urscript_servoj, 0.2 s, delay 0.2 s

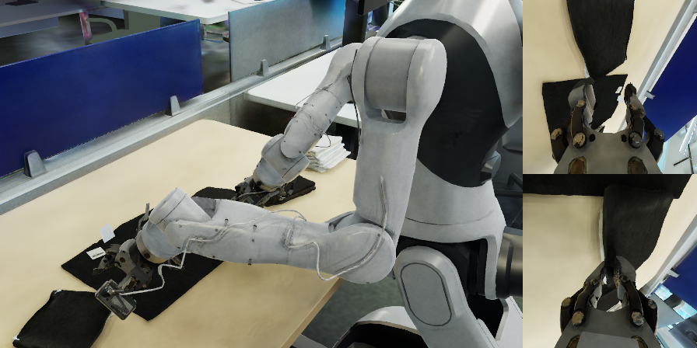R joints -14 -102 -29 -64 -46 12 64, 435 115 38, 59 3 -81, 81 4 59, 13. L joints 85 -76 -118 -94 -11 52 -8, 437 536 93, 66 27 -70, 65 27 71, 50. Camera -241 953 740, 51 -71 -48, -82 -58 -1
servoj([-0.2359, -1.7853, -0.5033, -1.1183, -0.8084, 0.2052, 1.1121]) # right
rq_move(228) # right
servoj([1.4903, -1.3263, -2.0531, -1.6358, -0.2003, 0.8994, -0.1312]) # left
rq_move(149) # left

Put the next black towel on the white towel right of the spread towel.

servoj([-0.2351, -1.7659, -0.4801, -1.1910, -0.8424, 0.2286, 1.1699]) # right
rq_move(157) # right
rq_move(148) # left
